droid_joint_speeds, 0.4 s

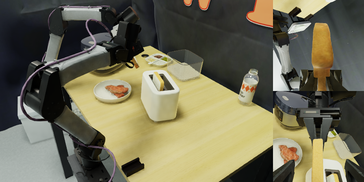R joints 19 60 60 -19 -38 -39, 280 -112 347, 51 81 -28, 83 -37 42, 65. L joints -33 114 113 -49 60 -106, 319 -64 306, -21 -90 -39, 83 -37 42, 7. Camera -150 -873 697, 44 72 -54, 85 -53 0

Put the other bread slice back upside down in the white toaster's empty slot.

[0.00, 0.08, -0.05, 0.14, 0.00, 0.00, 0.26, 0.00, 0.00, 0.00, 0.00, 0.00, 0.00, 0.95]
